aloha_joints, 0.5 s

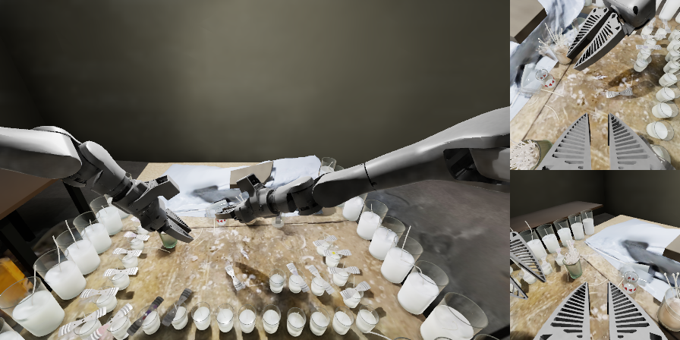R joints 47 -32 -130 -99 102 3 -5, 605 132 182, 43 71 -56, 81 -57 -10, 31. L joints -83 66 157 -107 -66 21 -34, 510 230 177, 21 -46 -87, -91 -42 0, 32. Base. Camera 47 25 678, 87 -1 -50, -1 -100 1
[-1.450, 1.157, 2.738, -1.873, -1.148, 0.374, -0.588, 0.27, 0.829, -0.551, -2.261, -1.730, 1.776, 0.046, -0.081, 0.26, 0.000, 0.000, 0.000]

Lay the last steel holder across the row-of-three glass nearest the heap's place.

[-1.450, 1.157, 2.738, -1.873, -1.148, 0.374, -0.588, 0.27, 0.858, -0.349, -2.316, -1.884, 2.191, 0.038, -0.507, 0.28, 0.000, 0.000, 0.000]
